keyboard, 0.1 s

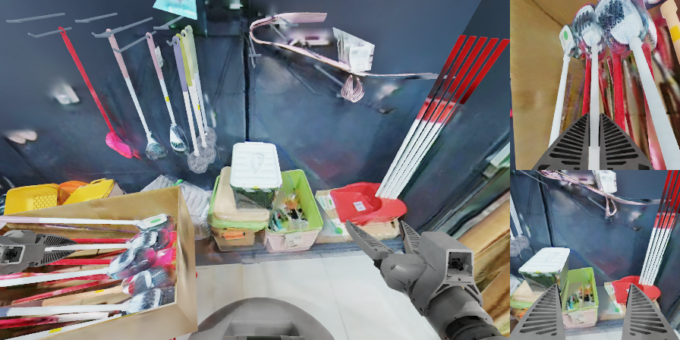R 296 435 287, 3 37 93, 100 -1 -3, 119. L -578 611 321, 11 84 52, 1 53 -85, 16. Base. Camera 825, 0 66 75, 100 0 0

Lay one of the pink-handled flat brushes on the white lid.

L> x16
